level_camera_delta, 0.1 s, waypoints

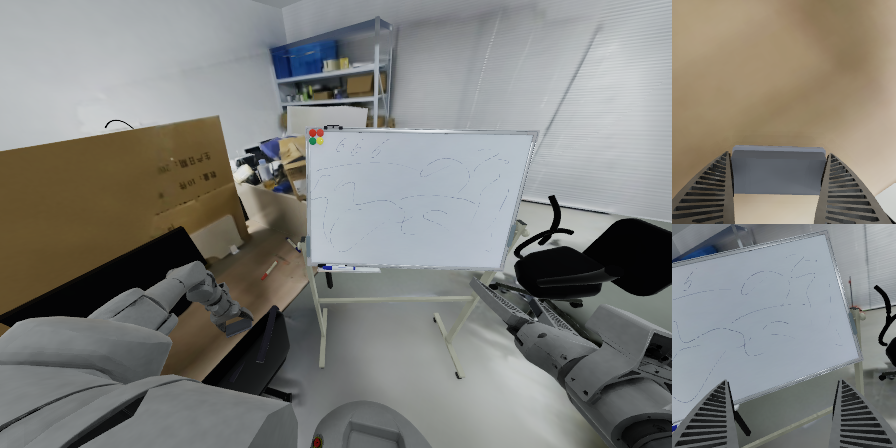R 336 396 257, 15 34 93, 92 30 -25, 119. L -502 826 446, -5 99 13, 92 0 39, 107. Base. Head 12 36. Camera 674, -5 58 82, 100 8 0

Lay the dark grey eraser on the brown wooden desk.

R500500500 L500499502500501501513 B499500499
